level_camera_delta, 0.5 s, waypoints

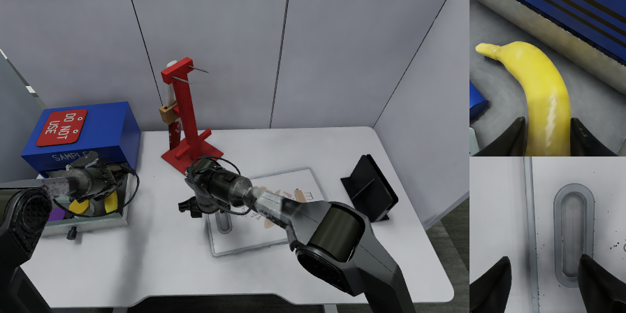R -72 631 323, -3 99 16, 98 0 20, 48. L -402 658 422, -39 81 43, 74 0 68, 33. Camera 699, -1 78 63, 100 2 0

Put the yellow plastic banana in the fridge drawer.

R500500500500500500501 L498510499499499500514
